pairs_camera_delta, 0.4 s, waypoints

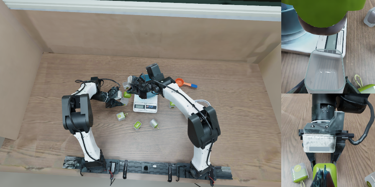R -62 -9 819, -87 24 44, -3 -90 44, 3. L -114 49 926, 82 26 52, 4 87 -50, 33. Camera 928, 0 -46 -89

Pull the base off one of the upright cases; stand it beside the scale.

R: position x=+8 y=+2 z=-7 rotation rx=-1.1 ry=-4.4 rz=-1.6 grip=-3 | L: position x=-7 y=-14 z=+16 rotation rx=-3.4 ry=+0.8 rz=-12.2 grip=-33
